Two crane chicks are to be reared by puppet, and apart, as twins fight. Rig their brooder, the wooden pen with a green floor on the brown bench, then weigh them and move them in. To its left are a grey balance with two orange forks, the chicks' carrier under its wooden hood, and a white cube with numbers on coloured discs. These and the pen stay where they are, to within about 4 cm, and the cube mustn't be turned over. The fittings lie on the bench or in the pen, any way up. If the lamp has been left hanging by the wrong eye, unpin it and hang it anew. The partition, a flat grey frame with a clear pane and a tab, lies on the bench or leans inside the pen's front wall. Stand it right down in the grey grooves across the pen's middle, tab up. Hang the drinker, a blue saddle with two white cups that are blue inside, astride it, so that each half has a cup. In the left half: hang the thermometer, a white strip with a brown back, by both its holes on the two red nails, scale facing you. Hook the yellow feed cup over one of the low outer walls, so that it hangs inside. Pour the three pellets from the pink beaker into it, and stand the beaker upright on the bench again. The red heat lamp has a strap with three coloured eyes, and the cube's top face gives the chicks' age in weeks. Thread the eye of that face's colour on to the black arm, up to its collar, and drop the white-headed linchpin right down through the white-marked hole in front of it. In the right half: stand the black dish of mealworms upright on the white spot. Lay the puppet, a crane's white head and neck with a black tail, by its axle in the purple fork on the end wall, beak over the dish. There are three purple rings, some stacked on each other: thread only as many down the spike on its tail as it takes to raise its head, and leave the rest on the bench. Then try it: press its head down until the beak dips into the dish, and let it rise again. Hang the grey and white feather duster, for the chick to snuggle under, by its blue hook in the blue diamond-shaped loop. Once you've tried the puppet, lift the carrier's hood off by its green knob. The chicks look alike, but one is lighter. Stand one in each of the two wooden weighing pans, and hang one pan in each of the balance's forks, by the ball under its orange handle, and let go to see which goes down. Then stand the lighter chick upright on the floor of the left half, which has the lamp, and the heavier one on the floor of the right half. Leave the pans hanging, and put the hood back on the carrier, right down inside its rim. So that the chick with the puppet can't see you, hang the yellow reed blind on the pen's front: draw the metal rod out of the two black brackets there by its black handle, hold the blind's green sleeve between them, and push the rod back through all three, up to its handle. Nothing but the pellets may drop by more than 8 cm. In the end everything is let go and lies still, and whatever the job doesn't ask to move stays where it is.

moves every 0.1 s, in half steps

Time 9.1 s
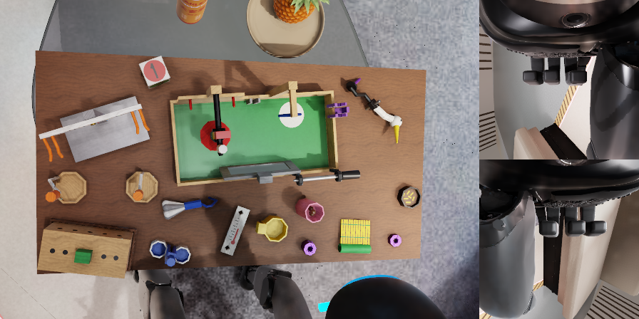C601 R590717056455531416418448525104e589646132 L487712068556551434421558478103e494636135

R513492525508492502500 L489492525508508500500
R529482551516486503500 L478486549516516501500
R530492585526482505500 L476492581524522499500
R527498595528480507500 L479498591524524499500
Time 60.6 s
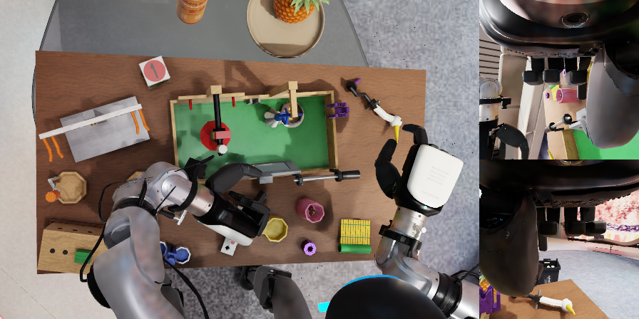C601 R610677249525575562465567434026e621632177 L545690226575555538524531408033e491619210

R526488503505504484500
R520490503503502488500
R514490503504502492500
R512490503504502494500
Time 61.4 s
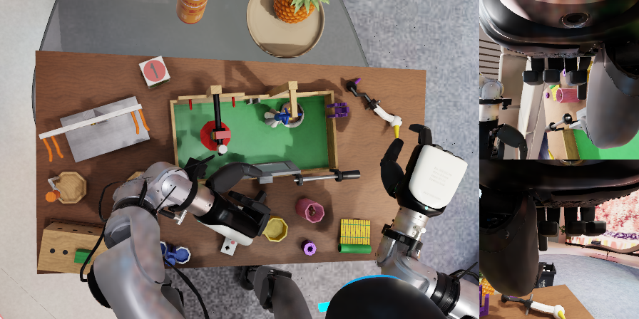C601 R613675249530572562468569436026e621633177 L545690226575554538524531408033e491619211

hold
hold
hold
hold
L506506506
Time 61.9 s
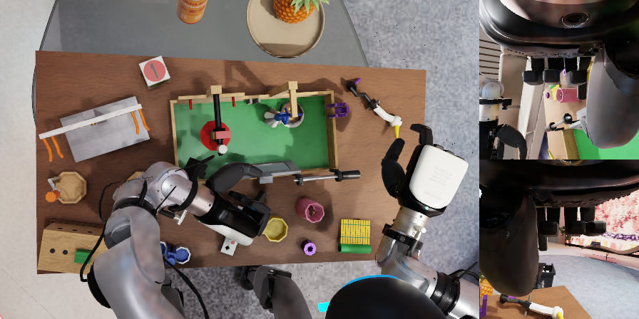C601 R613675249531572562468570436026e621633177 L545690226575554538524531408033e491619211

L510510509
L511512511502498500500
L504508510
L504508508
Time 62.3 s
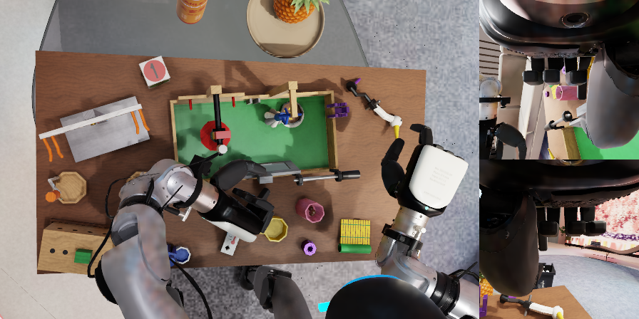C601 R613675249531572562468570436026e621633177 L547691227575554538524532408033e493621211

L506510508
L508512510
L506512510
L502508510
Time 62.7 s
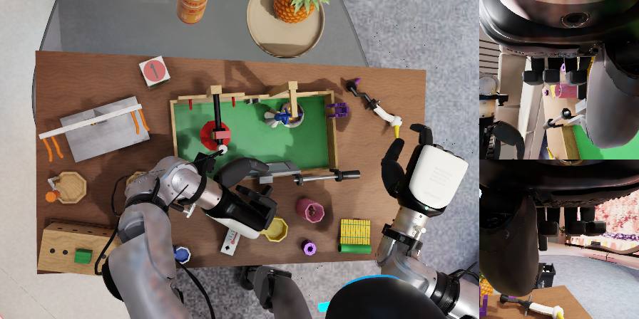C601 R613675249531572562468570436026e621633177 L549693229575554538524531408033e495623211

L498504506
L498502502500496500464
L498502500500498500463
L496504498500498502492
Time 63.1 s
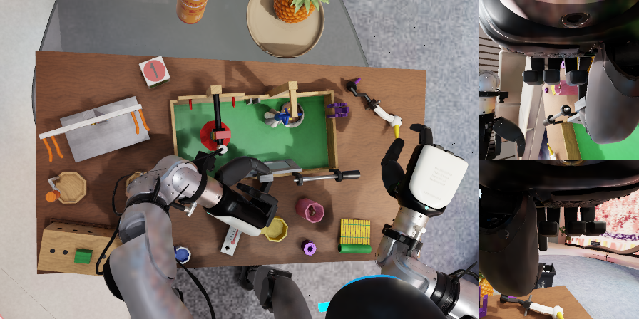C601 R613675249531572562468570436026e621633177 L549693230575553540526532409014e495623210

L494504498500500502492
L496504496500500502492
L496502500
L496504498
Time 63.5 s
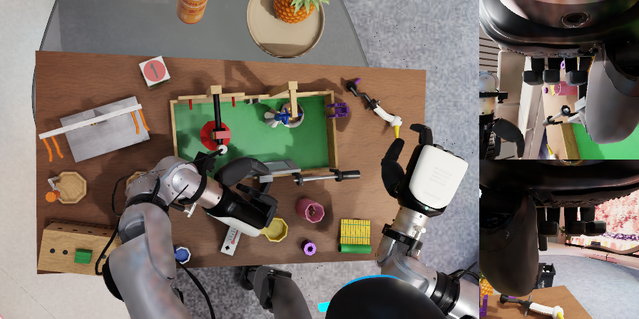C601 R613675249531572562468570436026e621633177 L549693230575553540525532409014e495623210

L496502500
hold
L498502496
hold
L498480498
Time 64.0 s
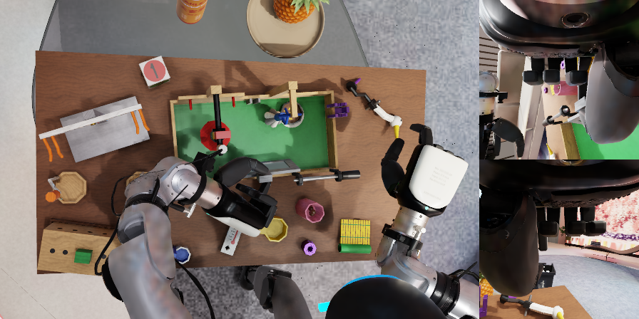C601 R613675249531572562468570436026e621633177 L548693229574553540525533409014e494622211

L500456494
L503440486
L509438480
L509462480
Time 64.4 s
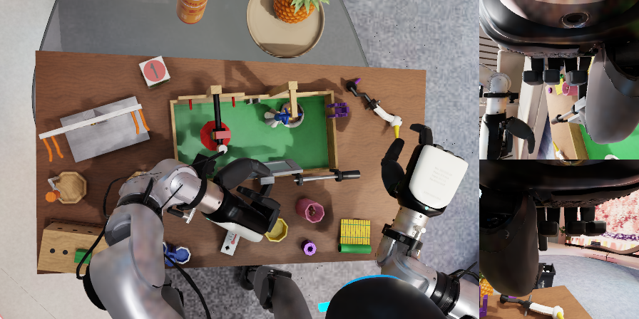C601 R613675249531572562468570436026e621633177 L547684229574554541525534409014e491612212

L509484486
L510496494
L508494502
L508492502
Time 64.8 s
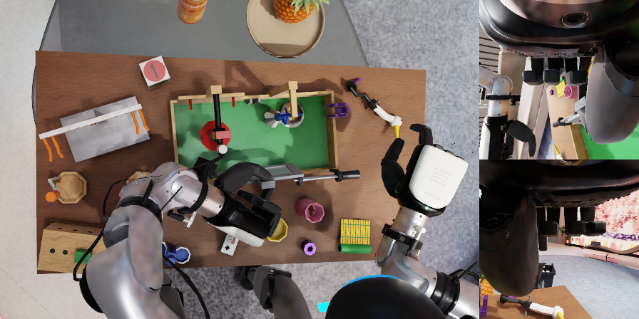C601 R613675249531572562468570436026e621633177 L547683228573555540525533409014e491610212

L508492502
L508494502
L508494502
L506494502
L506496502
L504496502
hold
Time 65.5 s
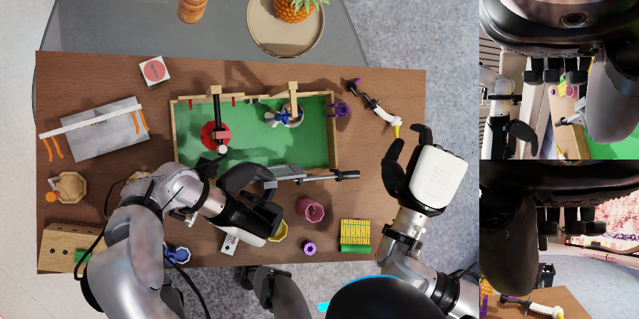C601 R613675249531572562468570436026e621633177 L548683228574554540525533409014e491610212

hold
hold
L496482502494492500492
L492466502490482501492
L488460499486474501492
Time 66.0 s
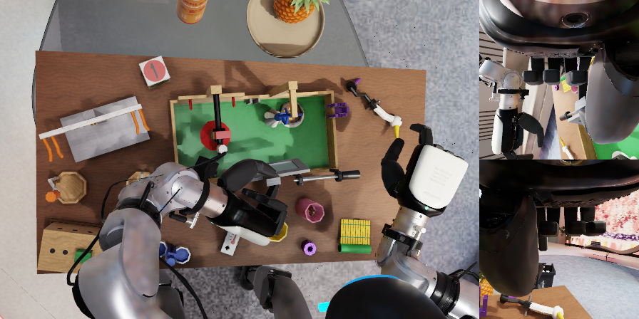C601 R613675249531572562468570436026e621633177 L548677230572553544531531410014e489606211

L484470491482472505492
L486476491484472505492
L488480491484474507492e464470470
L487488489486476507492e464480470
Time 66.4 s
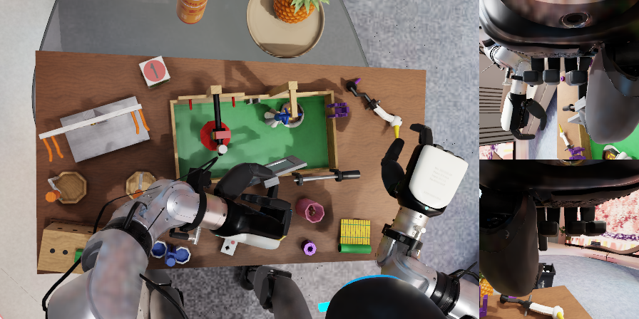C601 R613675249531572562468570436026e621633177 L545671230562559552546526415014e484598208

L494486492490478506492
L499482490490478506492
L496480492488472509492
L492482492487464511492
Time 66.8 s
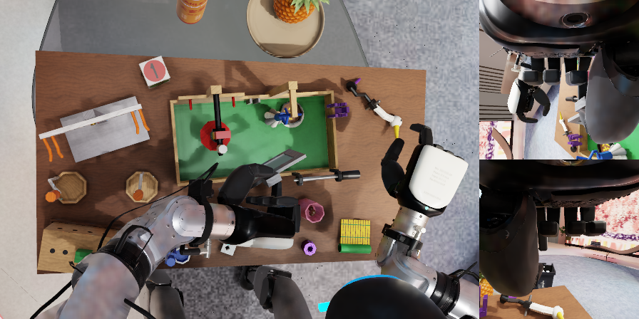C601 R613675249531572562468570436026e621633177 L545666231551562560559525423014e480594203

L489488489485460513492e474484463
L489492487487458515492e476492467
L494486490491458514492
L500486492493460512492
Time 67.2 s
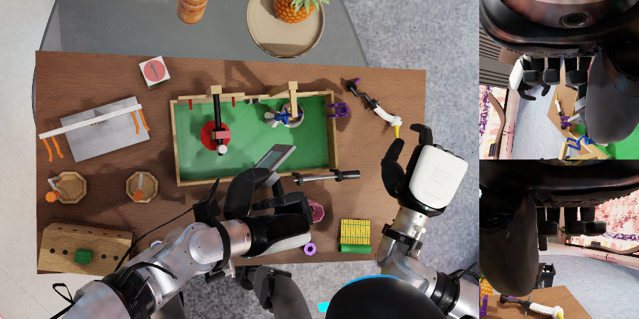C601 R613675249531572562468570436026e621633177 L543663232529568567576527441014e477591198

L498490494493458512492
L496496498495458512492
L498498498499458512492
L498502504501456512492
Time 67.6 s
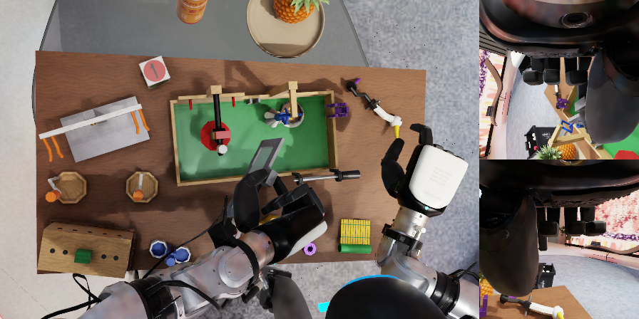C601 R613675249531572562468570436026e621633177 L543662232505570571587533462014e480590201

L502500510504456510492
L503504516508456506492
L503504520510456503492
L507502522512464497492
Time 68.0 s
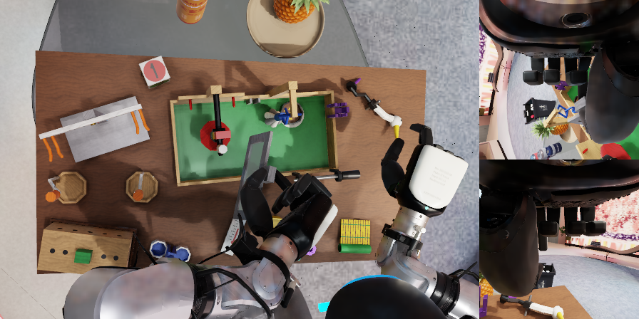C601 R613675249531572562468570436026e621633177 L543664234482568571591539486014e490594211

L507500524514472495492e533544526
L509504530518476493492
L520504533522478491492
L526508539525480487492
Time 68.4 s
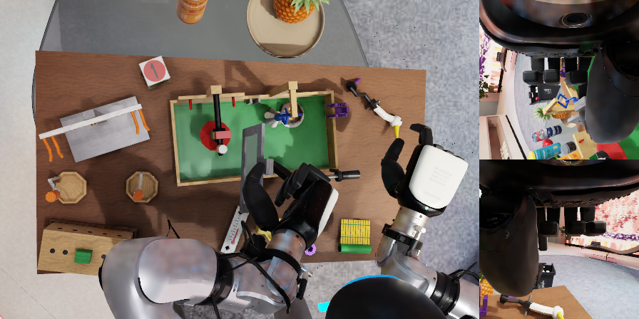C601 R613675249531572562468570436026e621633177 L543668237470563571592538505014e497603215

L522512545527478483492
L522516547529484477492
L524514545527488475492
L520502533521496483492
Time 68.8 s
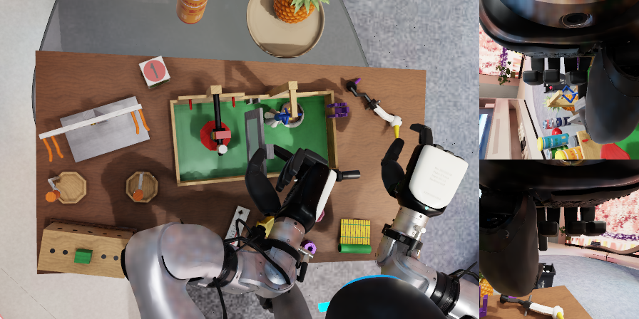C601 R613675249531572562468570436026e621633177 L545673244467558575594527520014e500615215

L519502527519500485492
L519506523517502485492
L521510519515504483492
L519498515511504487492
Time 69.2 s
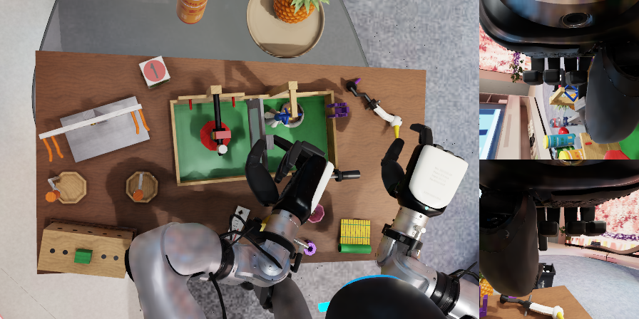C601 R613675249531572562468570436027e621633177 L546676247468554578595520525014e501620214

L518498507509506490492
L518502503508506492492
L518508501508506494492
L516506501506506494492
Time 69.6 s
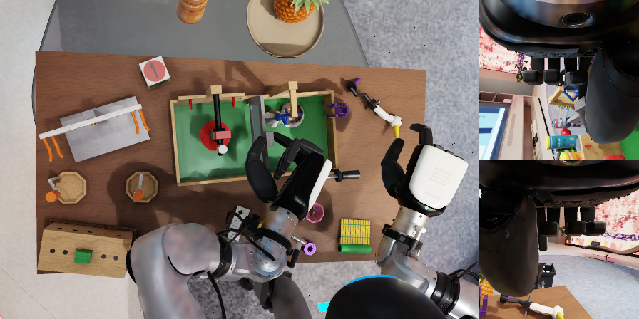C601 R613675249531572562468570436027e621633177 L547678249470553579595516525014e501623213

L516508501506506494492e514510499
L516504499506506494492e516504501
L510500499504504496492
L506498500
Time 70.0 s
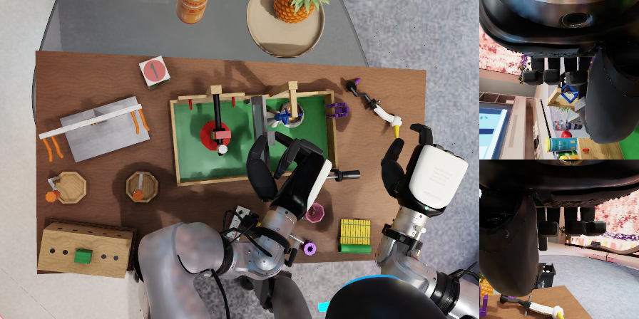C601 R613675249531572562468570436027e621633177 L548680249472553580596514525014e503624213

L508494498
L508494498
L510494498504506500492
L510494498504506498492
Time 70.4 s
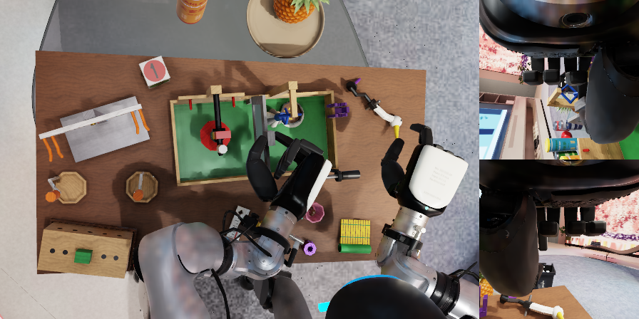C601 R613675249531572562468570436027e621633177 L548680249472553580596513524014e503624213

L508494498
L504498500
hold
hold
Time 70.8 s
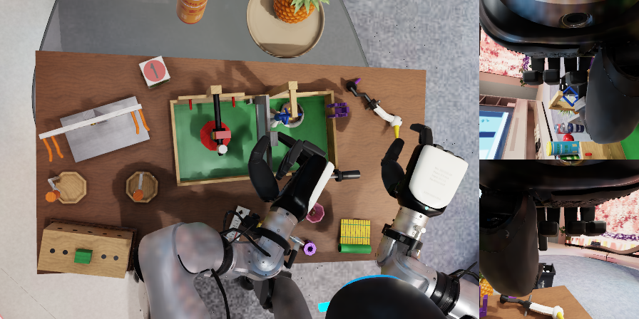C601 R613675249531572562468570436027e621633177 L549679249474552581597513523014e503624213

hold
hold
L496506500500500494492
L494510502497500486492
L494514502499500486492
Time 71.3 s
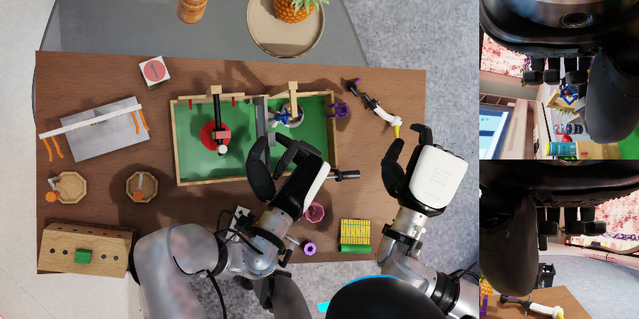C601 R613675249531572562468570436027e621633177 L548681249476554581597509523014e502625212

L498516502499500490492
L502516500
L504516498e518508501
L504516498e520504503
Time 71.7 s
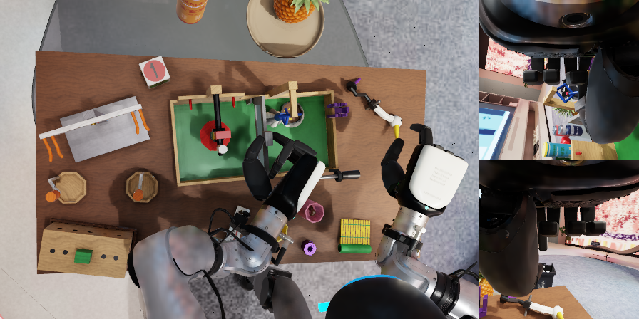C601 R613675249531572562468570436027e621633177 L548683248479554581597505522014e502627211

L496520498
L492520502494496502492
L496518502492498500492
L498518502492498500492
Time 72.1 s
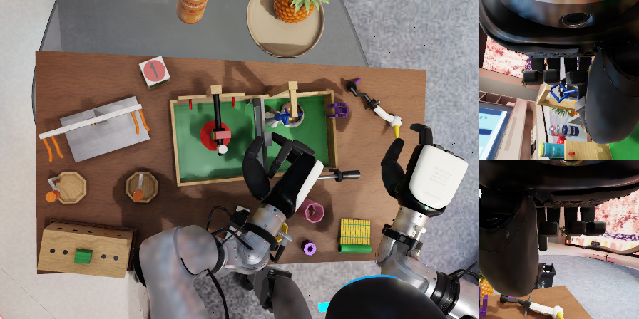C601 R613675249531572562468570436027e621633177 L548686249479556580597505522014e503628211

L498516506492500500492
L498518508492498500492
L498518506490498501492
L496514506494498502492
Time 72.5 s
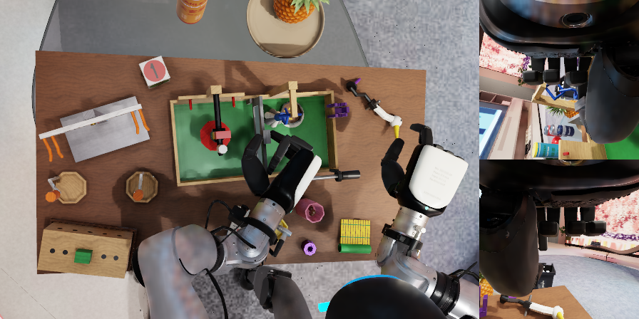C601 R613675249531572562468570436027e621633177 L548688250479560578597506522014e503628211

L498508502
L498504502
hold
hold
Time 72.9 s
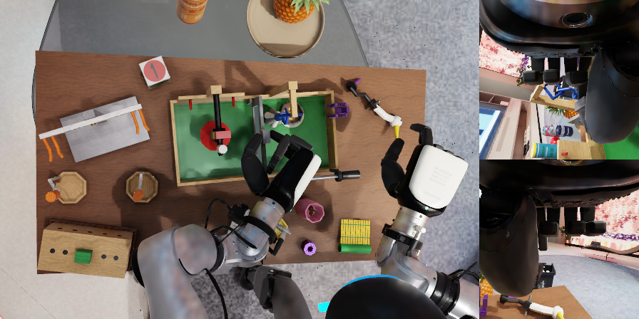C601 R613675249531572562468570436027e621633177 L548689250479560577597506521014e503628211

hold
hold
hold
hold
